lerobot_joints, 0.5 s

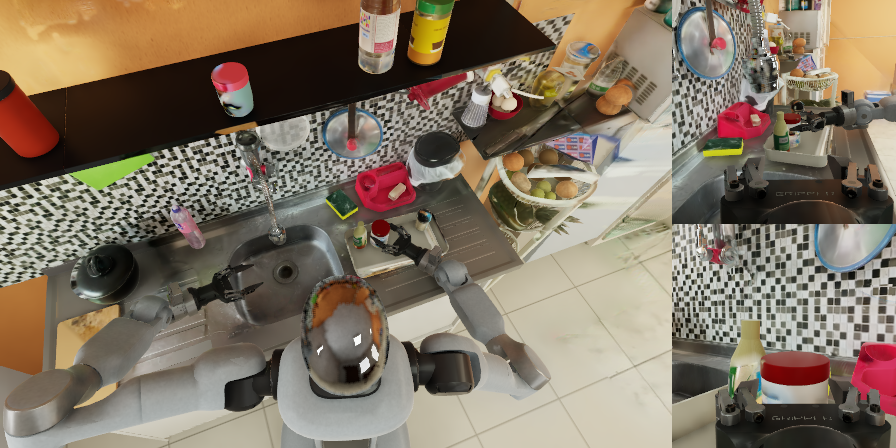R joints -63 42 8 94 44 9 -31, 536 -153 73, 66 75 -3, 75 -67 0, 73. L joints 31 28 46 -120 -81 -32 48, 320 242 209, 46 -86 -21, -88 -47 0, 66. Camera -177 11 1243, 54 -1 -84, -5 -100 -2
{"right_j1.pos": -63.2, "right_j2.pos": 42.0, "right_j3.pos": 7.5, "right_j4.pos": 94.2, "right_j5.pos": 43.8, "right_j6.pos": 8.7, "right_j7.pos": -31.2, "right_grip.pos": 71, "left_j1.pos": 31.3, "left_j2.pos": 27.8, "left_j3.pos": 45.6, "left_j4.pos": -120.1, "left_j5.pos": -81.0, "left_j6.pos": -32.4, "left_j7.pos": 48.0, "left_grip.pos": 65}

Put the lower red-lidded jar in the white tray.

{"right_j1.pos": -65.4, "right_j2.pos": 38.5, "right_j3.pos": 10.1, "right_j4.pos": 98.1, "right_j5.pos": 46.4, "right_j6.pos": 7.4, "right_j7.pos": -30.7, "right_grip.pos": 74, "left_j1.pos": 31.3, "left_j2.pos": 27.8, "left_j3.pos": 45.6, "left_j4.pos": -120.1, "left_j5.pos": -81.0, "left_j6.pos": -32.4, "left_j7.pos": 48.0, "left_grip.pos": 65}
